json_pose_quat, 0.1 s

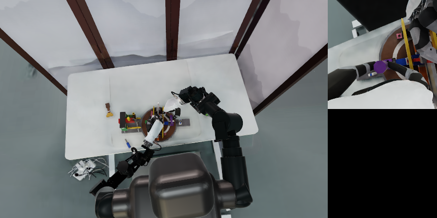R 406 -37 138, -52 -6 -85, 25 94 -22, 16, tips -29 134 182, -35 167 190, -34 130 137, -57 133 135, -75 133 133. L 422 65 154, 87 22 -45, 30 -95 12, 26, tips 47 129 181, 54 171 190, 48 129 136, 70 130 131, 89 132 128. Camera 40 19 1244, 36 -2 -93, -8 -100 -2
{"right": {"position": [0.406, -0.037, 0.138], "rotation": [0.262, -0.149, -0.951, 0.072], "gripper": 0.016, "thumb": [-0.029, 0.134, 0.182], "index": [-0.035, 0.167, 0.190], "middle": [-0.034, 0.130, 0.137], "ring": [-0.057, 0.133, 0.135], "little": [-0.075, 0.133, 0.133]}, "left": {"position": [0.422, 0.065, 0.154], "rotation": [0.030, -0.835, -0.160, -0.525], "gripper": 0.026, "thumb": [0.047, 0.129, 0.181], "index": [0.054, 0.171, 0.190], "middle": [0.048, 0.129, 0.136], "ring": [0.070, 0.130, 0.131], "little": [0.089, 0.132, 0.128]}}

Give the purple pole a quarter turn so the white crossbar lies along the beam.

{"right": {"position": [0.407, -0.040, 0.137], "rotation": [0.260, -0.150, -0.951, 0.074], "gripper": 0.000, "thumb": [-0.029, 0.133, 0.182], "index": [-0.035, 0.168, 0.191]}, "left": {"position": [0.423, 0.065, 0.155], "rotation": [0.031, -0.835, -0.160, -0.526], "gripper": 0.030, "ring": [0.069, 0.130, 0.131]}}
